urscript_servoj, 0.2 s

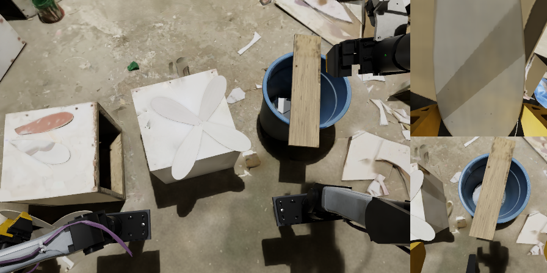R joints -12 77 98 -83 -6 -11, 276 -320 685, 47 1 -88, 2 -100 0, 93. L joints 106 151 80 -55 62 -80, 57 607 288, 92 -2 -39, -17 88 -45, 64. Camera -3 15 1169, 29 -2 -96, -10 -100 -1
servoj([-0.2056, 1.3482, 1.7120, -1.4536, -0.0999, -0.1917]) # right
rq_move(0) # right
servoj([1.8520, 2.6392, 1.3987, -0.9578, 1.0760, -1.3944]) # left
rq_move(80) # left

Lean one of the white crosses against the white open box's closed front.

servoj([1.8396, 2.7951, 1.3820, -0.8173, 1.1659, -1.5898]) # left
rq_move(99) # left
